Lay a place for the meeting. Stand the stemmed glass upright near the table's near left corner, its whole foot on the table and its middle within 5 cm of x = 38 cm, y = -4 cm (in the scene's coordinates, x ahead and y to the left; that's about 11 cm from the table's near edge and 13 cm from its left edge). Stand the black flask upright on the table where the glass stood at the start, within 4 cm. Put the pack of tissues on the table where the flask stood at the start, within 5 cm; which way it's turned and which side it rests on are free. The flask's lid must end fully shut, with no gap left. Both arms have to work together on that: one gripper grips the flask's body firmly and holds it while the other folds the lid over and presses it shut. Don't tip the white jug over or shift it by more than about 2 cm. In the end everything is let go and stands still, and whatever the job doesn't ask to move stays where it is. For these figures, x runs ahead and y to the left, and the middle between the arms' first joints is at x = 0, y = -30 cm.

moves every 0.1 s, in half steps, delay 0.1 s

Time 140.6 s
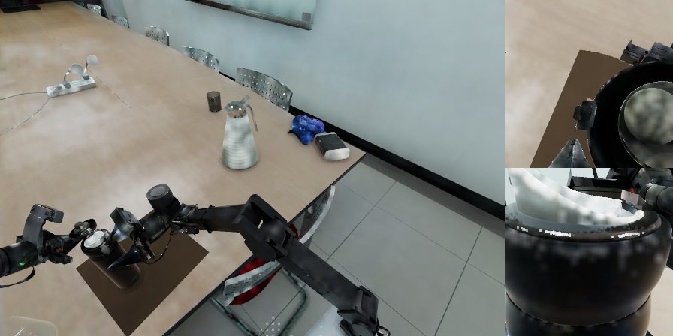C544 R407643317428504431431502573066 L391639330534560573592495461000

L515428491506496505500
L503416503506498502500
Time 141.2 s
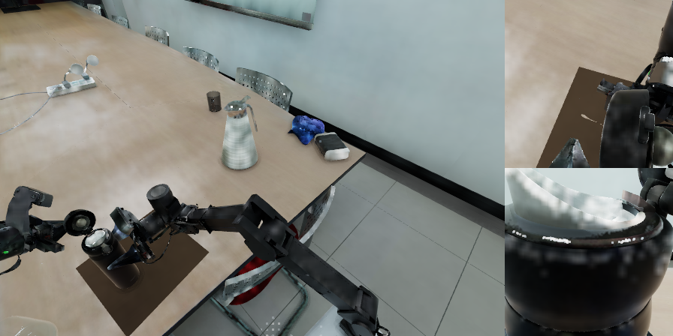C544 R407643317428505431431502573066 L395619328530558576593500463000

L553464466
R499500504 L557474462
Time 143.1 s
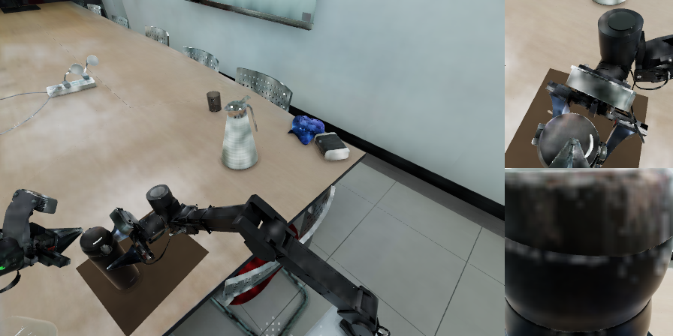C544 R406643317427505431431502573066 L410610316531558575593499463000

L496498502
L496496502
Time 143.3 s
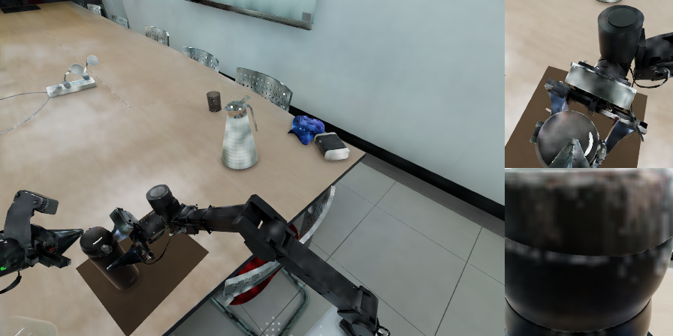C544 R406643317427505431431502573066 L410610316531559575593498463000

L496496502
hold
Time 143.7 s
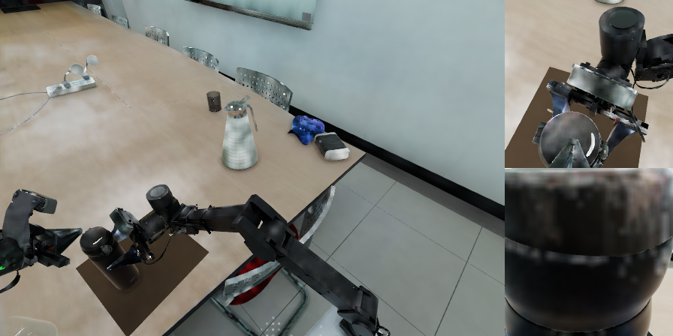C544 R406643317427504431431502573066 L410610316531559575593498463000

hold
R501500498500500500522 L493484484
R501500498500500500522 L487468466
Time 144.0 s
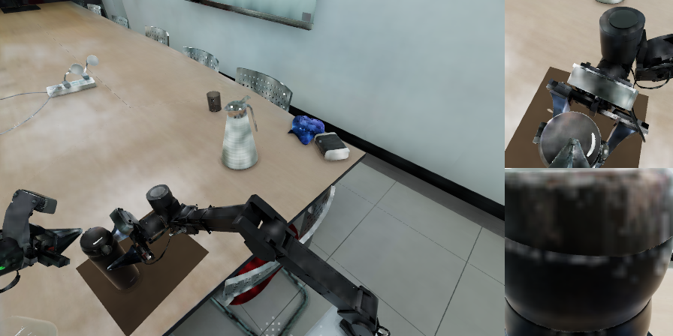C544 R406643317428504431431502573067 L409609316531559575593498463000

R500500500500500500518 L484458453505488497540
R502502501 L490450453512478494540
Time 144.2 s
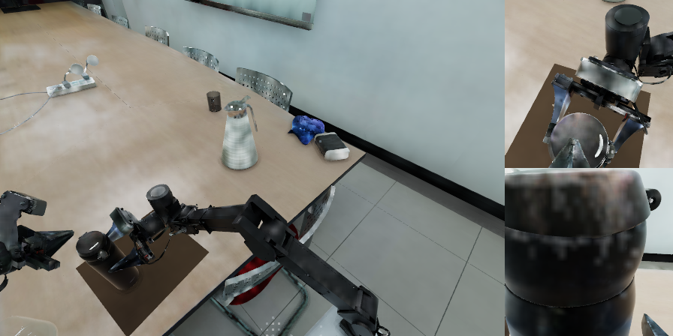C544 R407643317428504431431501572085 L407607313529559575594499465006

R528498526 L491452464515474494540
R553496549 L484462472514472496540
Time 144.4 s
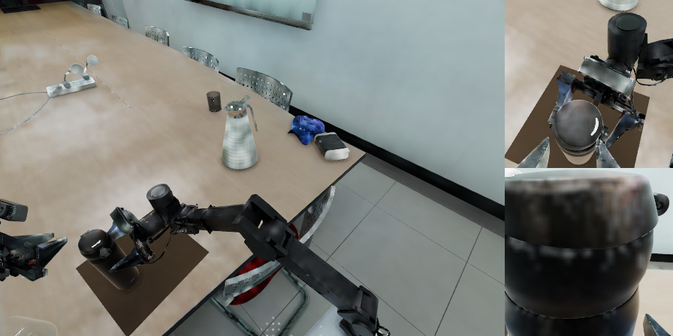C544 R407643317428504431431501572086 L406602308524555580596499472038

R576490575500506500500 L490480484508482496540
R586490581501510498500 L497490495504492498527
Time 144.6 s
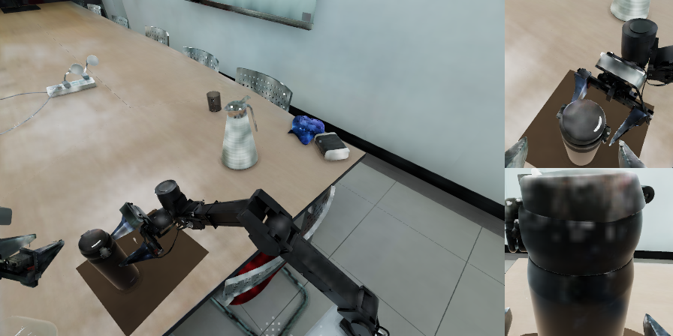C544 R413642323427504432432503573086 L405599306518552584598499480068

R600494577503522497500 L500500500501498498511
R608498573504534493500
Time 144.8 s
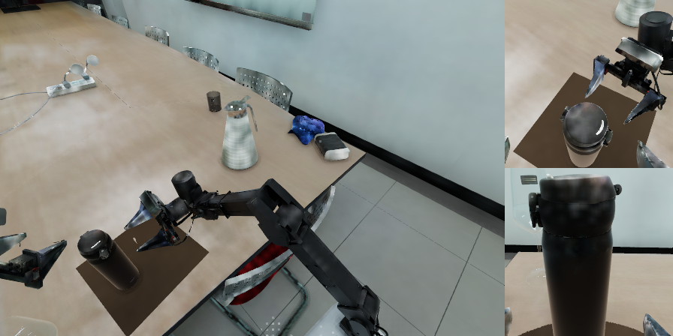C544 R423641331424505436436503576086 L404599306516551584598499481085

R610498577505544491500
R609498581506548489500
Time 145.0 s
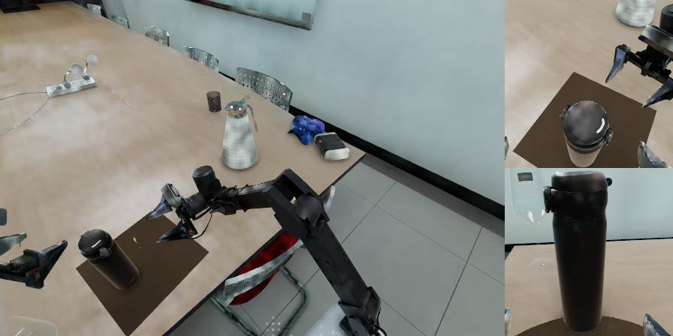C544 R434641338417508445445505584086 L404599306516551584598499482086

R611502583506548489500
R611506583504546488500
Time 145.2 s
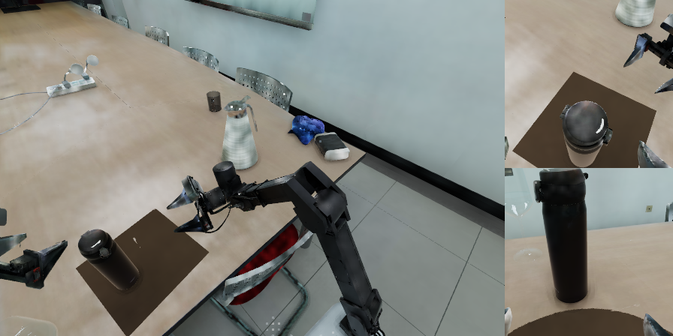C544 R446640346410512459459505591086 L404599306516551584598499482086

R612508581500546487500
R613508580499546486500
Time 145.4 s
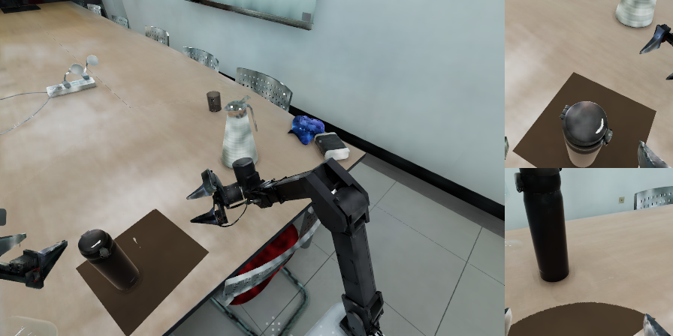C544 R457640354405515473474505596086 L404599305516551584598499482086

R613510580497548487500
R615510581496548486500
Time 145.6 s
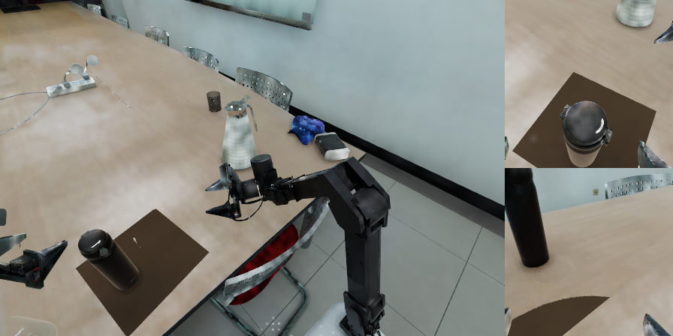C544 R468640362402519488489506599086 L404599305516551584598499482086

R616510579493546486500
R617510578493546486500
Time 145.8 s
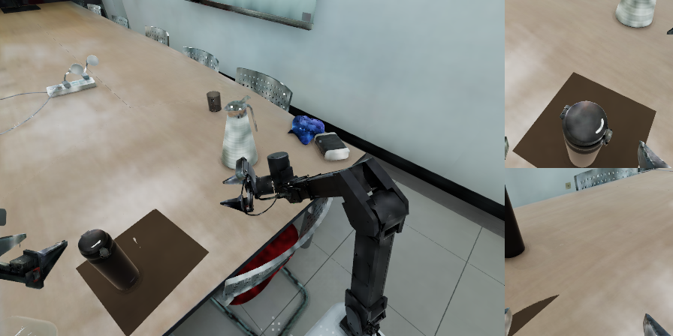C544 R480640370403522504505507600086 L404599305516551584598499482086

R617514578492546488500
R617514578492548488500
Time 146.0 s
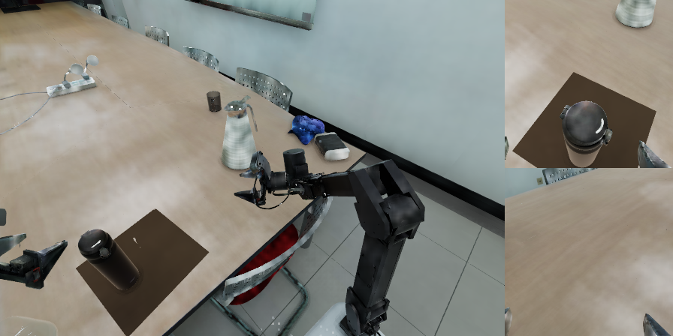C544 R492640378405526518521508598086 L404599305516551584598499482086

R619514576489548488500
R619512576488548490500
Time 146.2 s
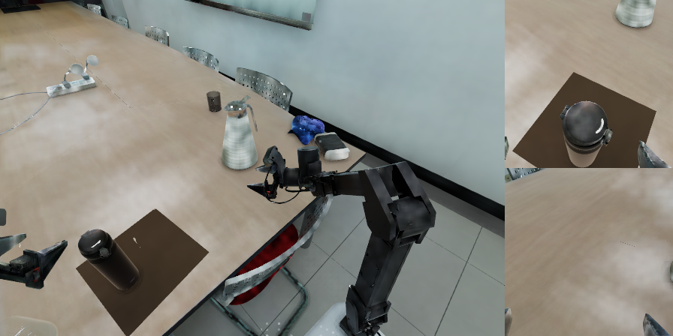C544 R503640386410529532536508593086 L404599305516551584598499482086

R619512579486548491500
R619508579486548491500
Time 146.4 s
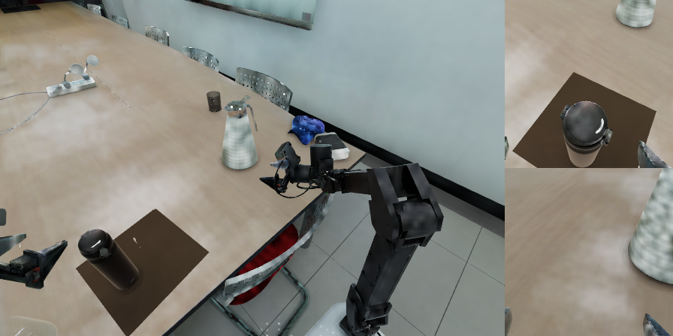C544 R515640393417533545550509586086 L404599305516551584598499482086

R620510577486548491500
R620516577485548493500
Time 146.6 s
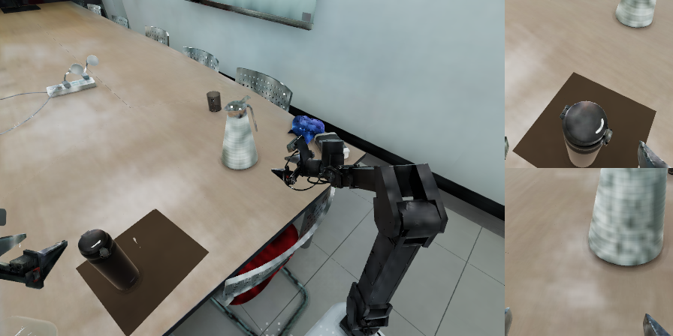C544 R527639401426536557563510577086 L404599305516551584598499482086

R621518576484548495500
R621516576483548496500
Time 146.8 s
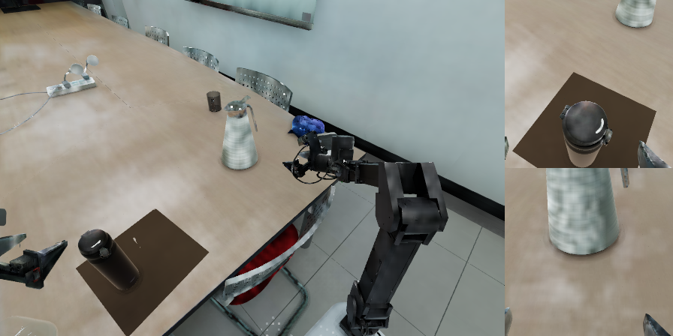C544 R539640409436540566575510566086 L404599305516551584598499482086

R623516577481550498500
R621518576483550499500
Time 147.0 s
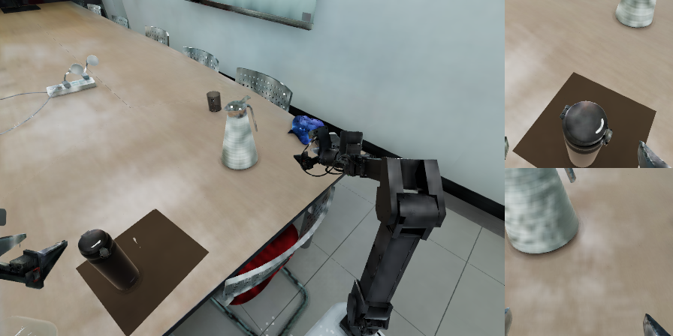C544 R551640417448543574584512553086 L404599305516551584598499482086

R623518574483550499500
R623518574483550499500
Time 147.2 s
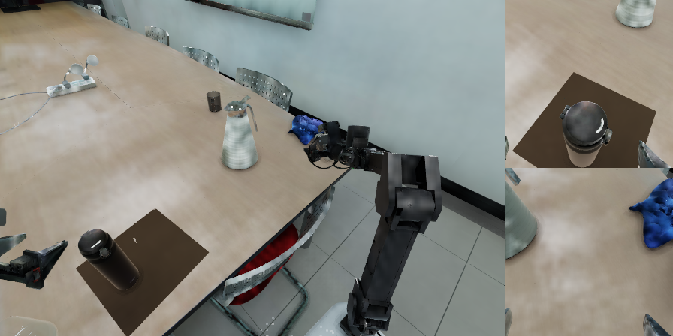C544 R563640424460547579591513538086 L404599305516551584598499482086

R624518573483550502500
R624518570482550503500
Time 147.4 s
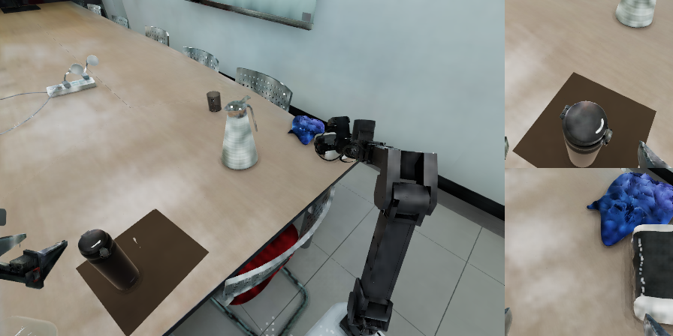C544 R575641432473550582596513523086 L404599305516551584598499482086

R602518555485542503500
R580518542487534503500
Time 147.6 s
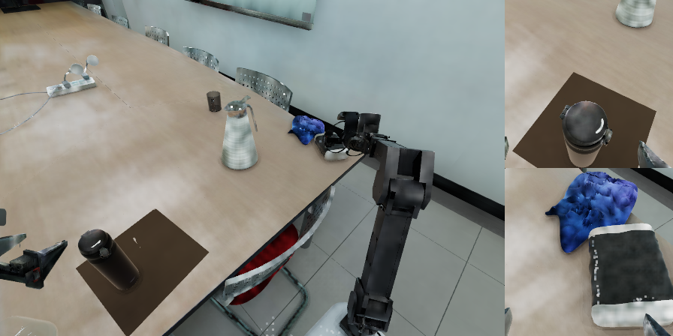C544 R586641439486553584599514508086 L404599305516551584598499482086

R542518521490520502500
R516516505493510502500
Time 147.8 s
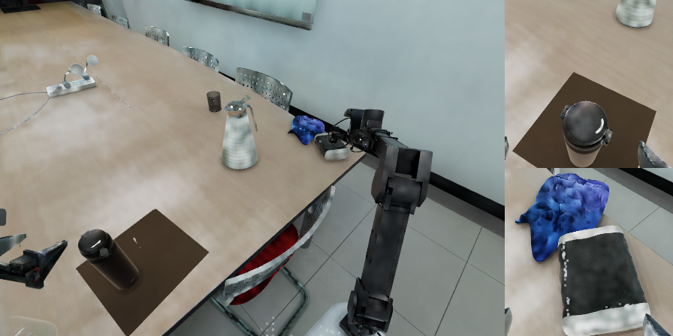C544 R593641442493555583599515498086 L404599305516551584598499482086

R503512500
R502510501
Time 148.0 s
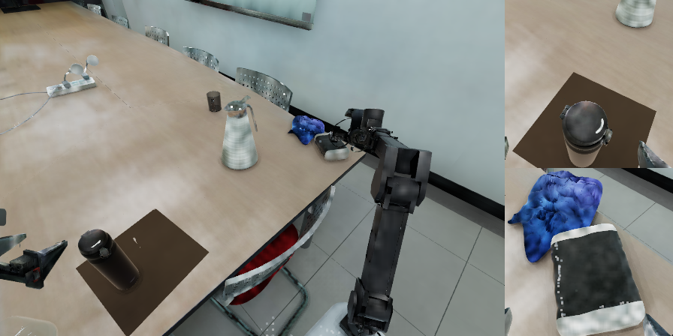C544 R594642443494556583599515496086 L404599305516551584598499482086

R503510500
R503510500
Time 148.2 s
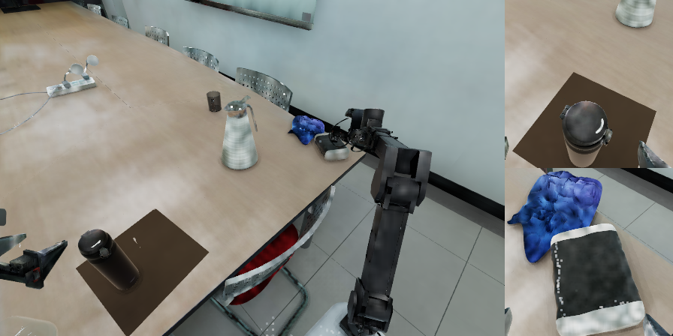C544 R594642443495556582599515496086 L404599305516551584598499482086

R502508501
R500504500
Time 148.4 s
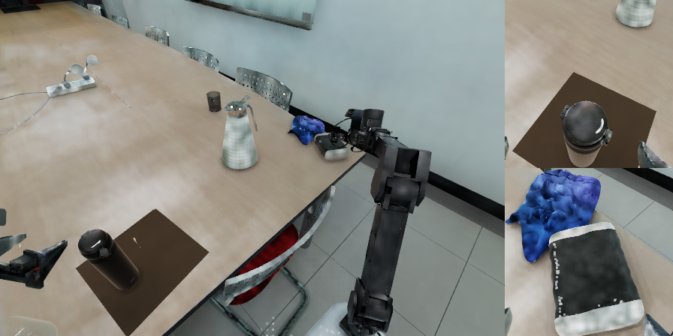C544 R594643443495557582599516495086 L404599305516551584598499482086

hold
hold
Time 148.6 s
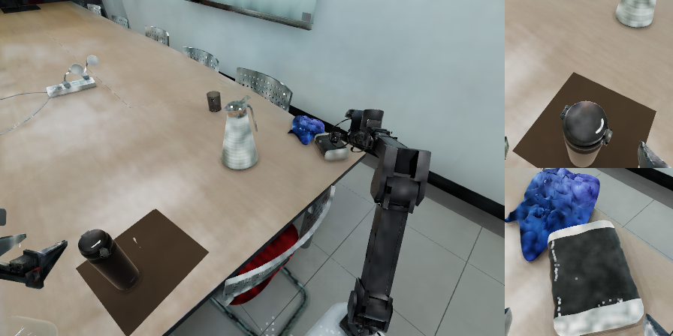C544 R594643443495557582599516495086 L404599305516551584598499482086

hold
R509516533506504505500
R518532564514508511500
R523546586517510517500
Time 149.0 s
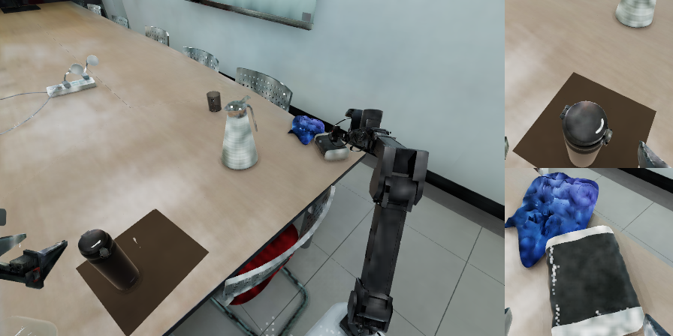C544 R595645447496555583598518494086 L404599305516551584598499482086

R525544596519510518500
R524538594522508518500
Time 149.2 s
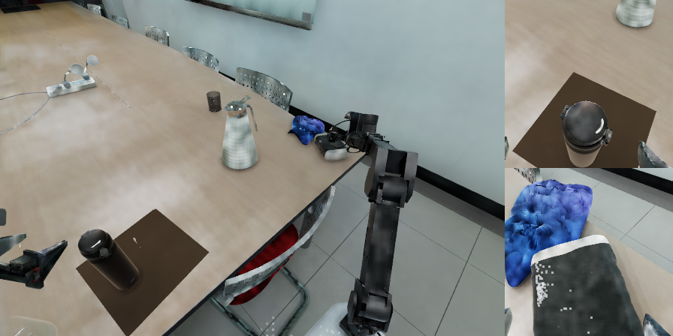C544 R597651455496551586597523491086 L404599305516551584598499482086

R523542589520508519500
R514552555514506514500
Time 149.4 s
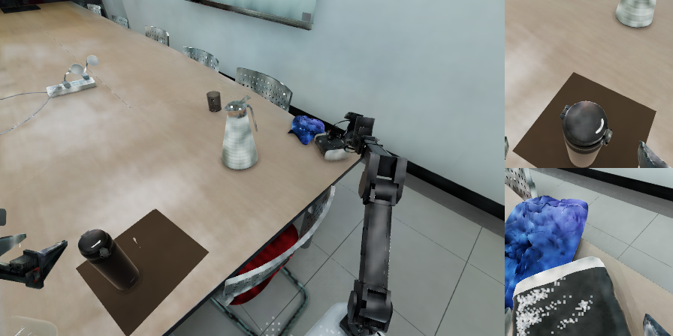C544 R600656465496545589595529490086 L404599305516551584598499482086

R506562521506502508500
R491544508
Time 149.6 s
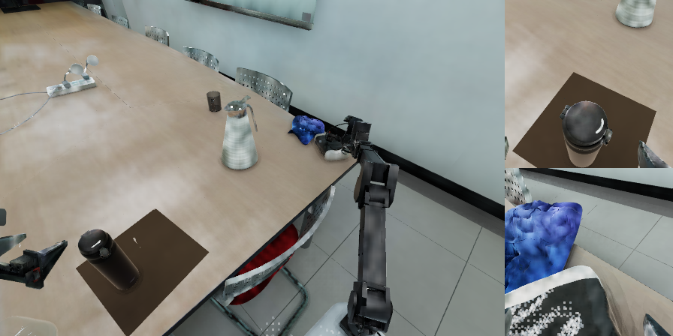C544 R601663469496543590594533488086 L404599305516551584598499482086

R479530504
R472520487504496498500
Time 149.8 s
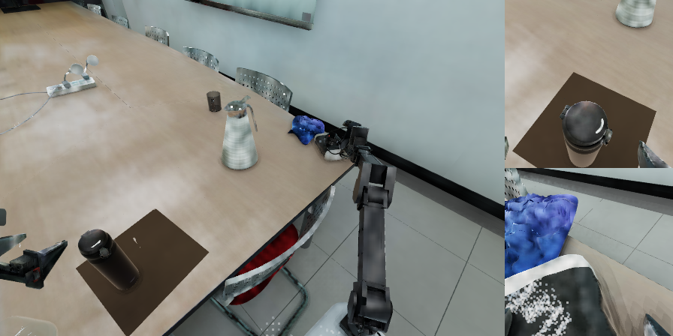C544 R601667469496541591593534489086 L404599305516551584598499482086

R463522470501494498500
R458522450496488499500
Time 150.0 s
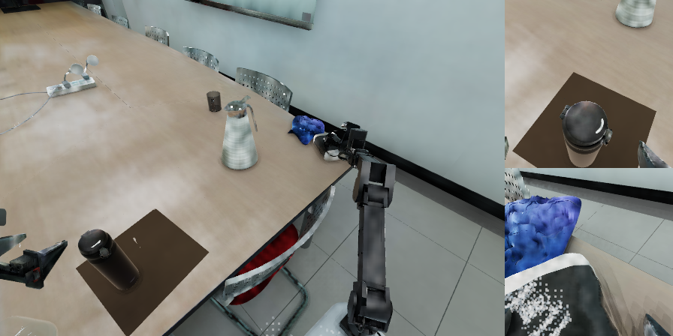C544 R599667468496539592594534490086 L404599305516551584598499482086

R458520437494484501500
R447520429491478498500
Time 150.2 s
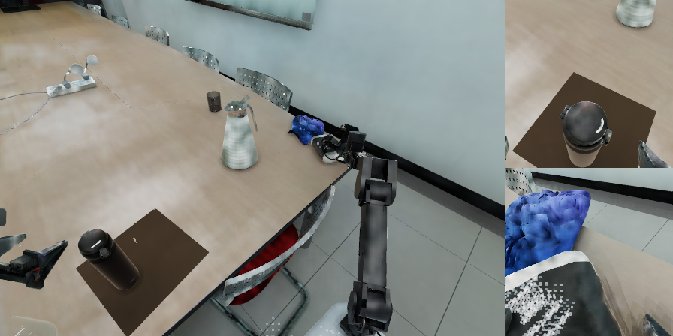C544 R595667463494538592594534492086 L404599305516551584598499482086

R440520425490474497500
R428518423485470496500
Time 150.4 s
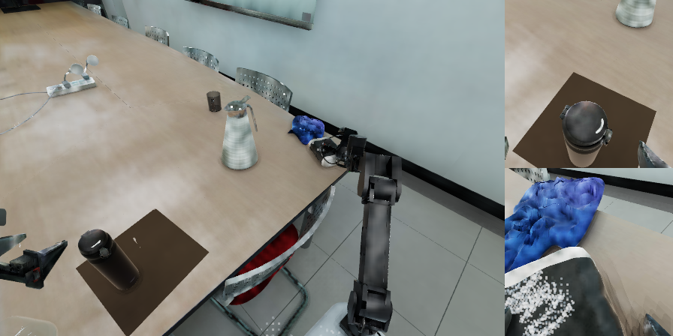C544 R591667457488539591594534497086 L404599305516551584598499482086

R418518423483464496500
R409518425483464496500
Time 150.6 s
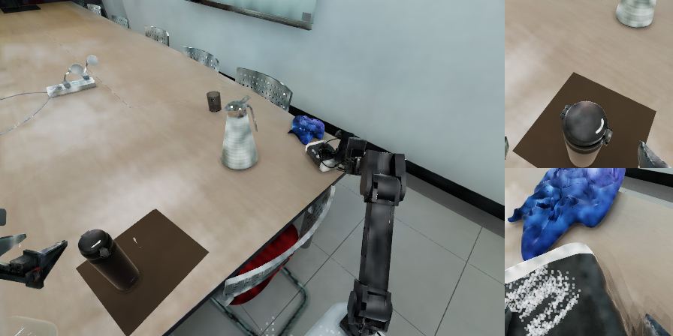C544 R585667450481542589594533504086 L404599305516551584598499482086

R405518427481464495500
R404516432482466493500
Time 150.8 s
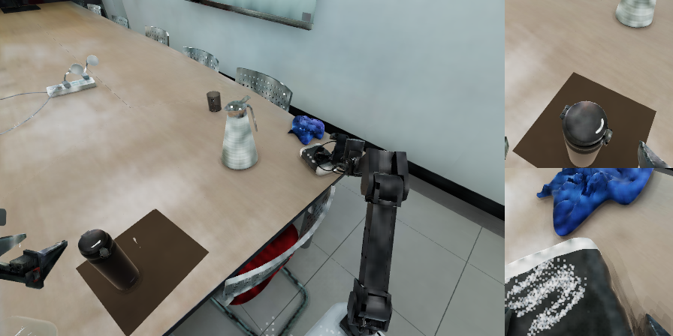C544 R577668444473546584594532513086 L404599305516551584598499482086

R404516432482468493500
R404514434487472494500
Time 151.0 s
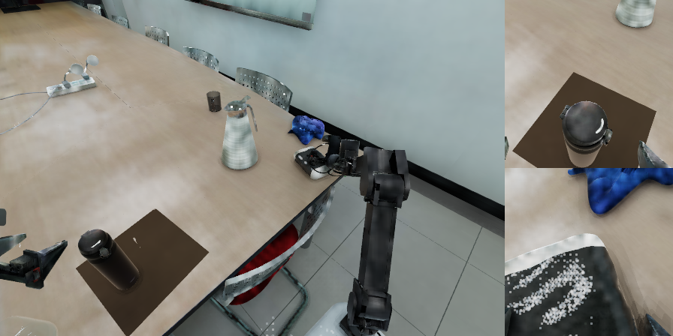C544 R568668439466550579593531520086 L404599305516551584598499482086

R404514434488478496500
R413514442490482497500
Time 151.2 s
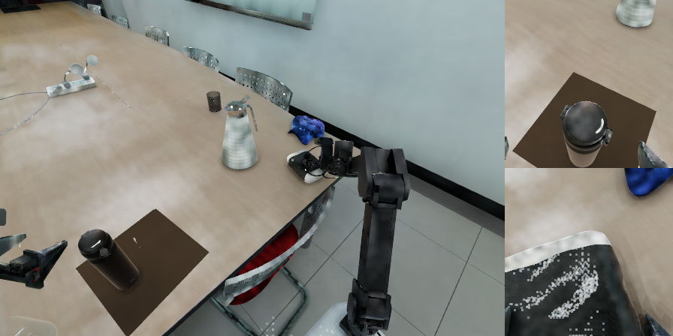C544 R559668433461553575591531526086 L404599305516551584598499482086

R424512448493486496500
R460512467494492498500
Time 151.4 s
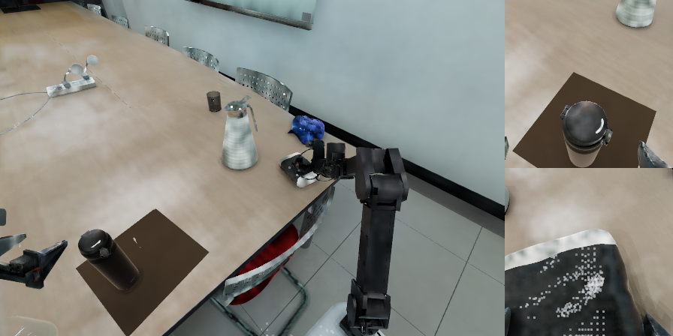C544 R551668428457555572590531531086 L404599305516551584598499482086

R485510483
R500510490
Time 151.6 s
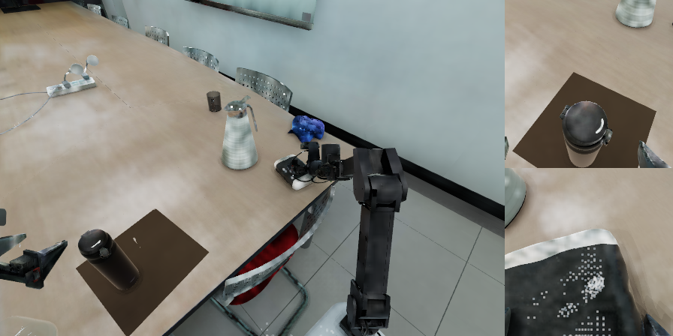C544 R547668426455555570589531533086 L404599305516551584598499482086

R502510491
R502510491
R502510491
R501508493
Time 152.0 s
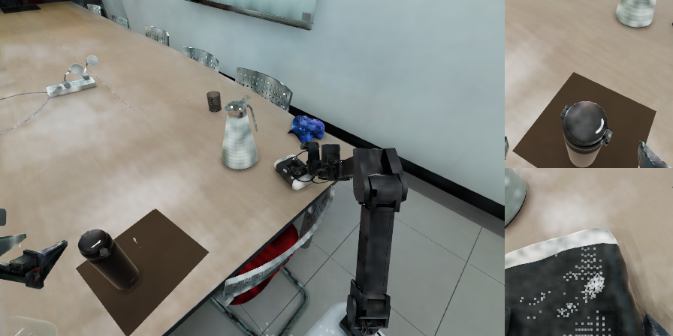C544 R547668426455555570589531533086 L404599305516551584598499482086

R502508494
R502508494
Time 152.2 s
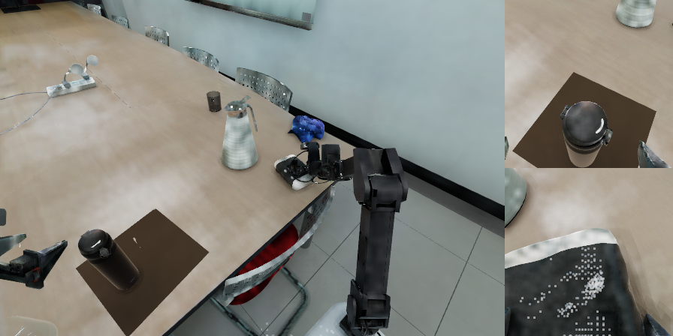C544 R547668426455555570589531533086 L404599305516551584598499482086

R501508496
R501508496
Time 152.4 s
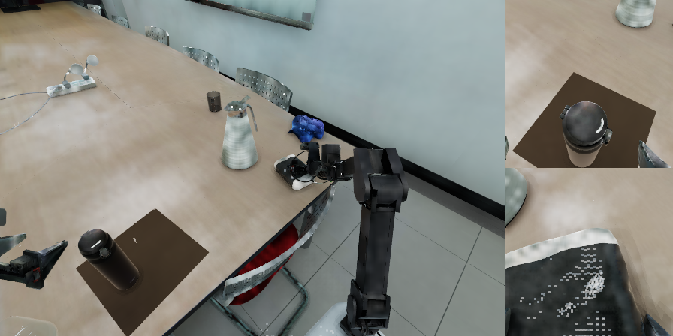C544 R547668426455555570589531533086 L404599305516551584598499482086

R501508496
R503506497
R501506498
R500506497
R501506498
R501506498
R500506497
R500504497
R501504498
R501504498
hold
R470504480
R441502462
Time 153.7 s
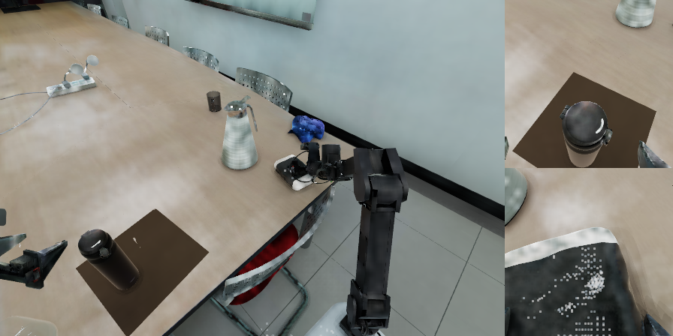C544 R547668425455556570589531533086 L404599305516551584598499482086

R411502448
R394502440
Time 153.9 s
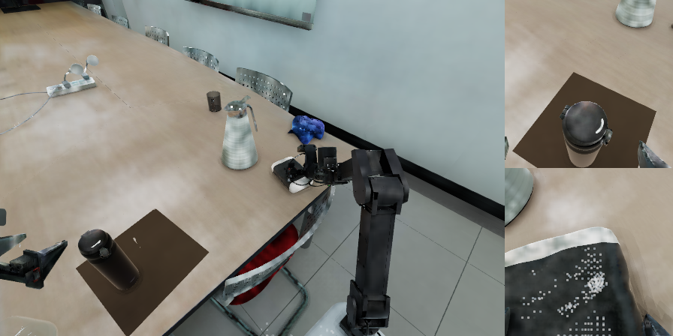C544 R542668421457556571590529532087 L404599305516551584598499482086

R394502437
R397500439
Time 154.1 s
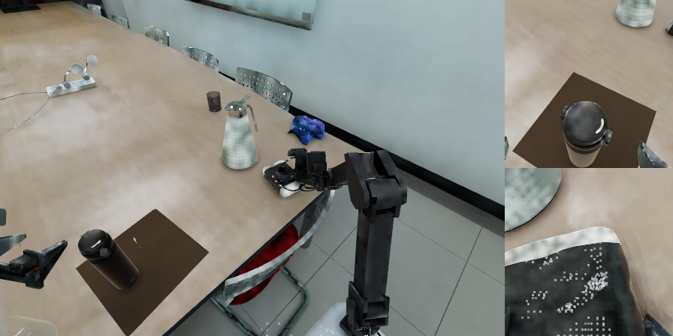C544 R532668415456556570590529533087 L404599305516551584598499482086

R398502438
R398500438
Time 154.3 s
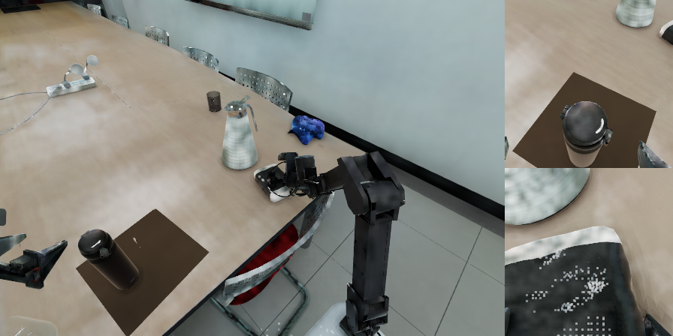C544 R523668410457556571590529532087 L404599305516551584598499482086

R397500437
R397502437
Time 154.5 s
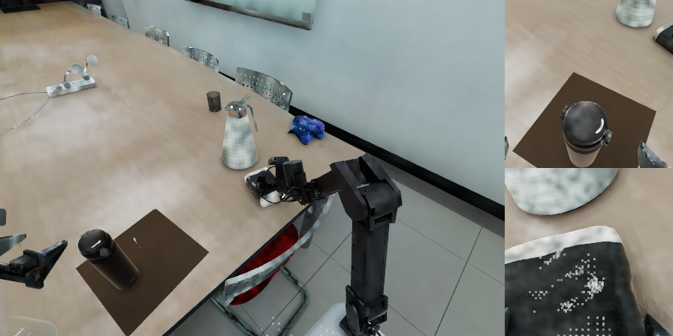C544 R514668404457556571590528532087 L404599305516551584598499482086

R398502435
R398500435
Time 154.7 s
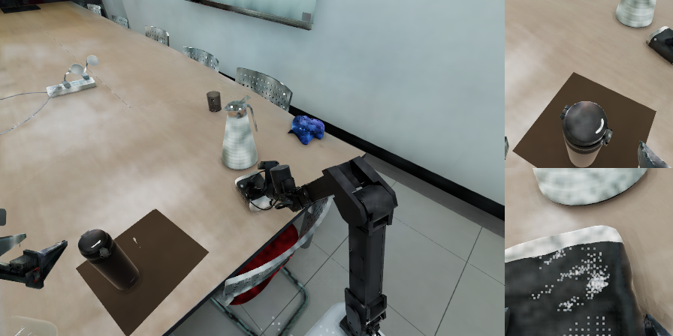C544 R504668399457556571590528532087 L404599305516551584598499482086

R397500434
R395502432
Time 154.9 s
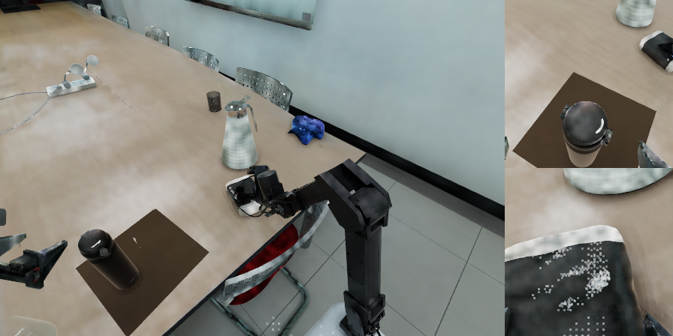C544 R495668393458556571591528532087 L404599305516551584598499482086

R397502434496498505500
R397502434496498505500
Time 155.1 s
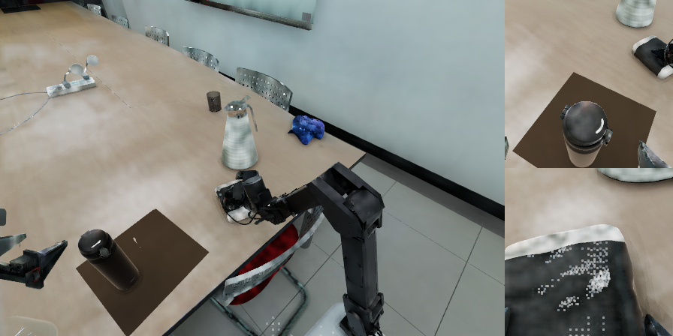C544 R486668387458556571591528532087 L404599305516551584598499482086

R396502431496496505500
R396502431496496505500
